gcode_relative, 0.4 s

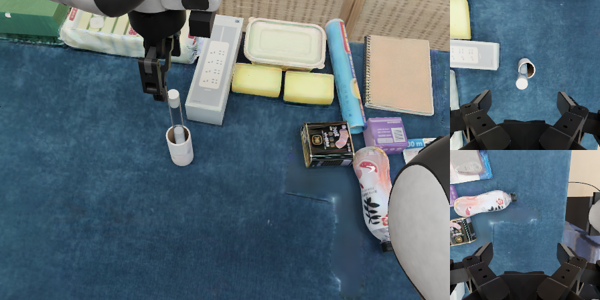R 327 -253 299, -3 0 -100, -100 2 3, 85. L 533 98 267, -8 0 -100, -100 4 8, 85. Camera 177 -32 772, 42 5 -91, 11 -99 0

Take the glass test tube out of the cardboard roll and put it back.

M2
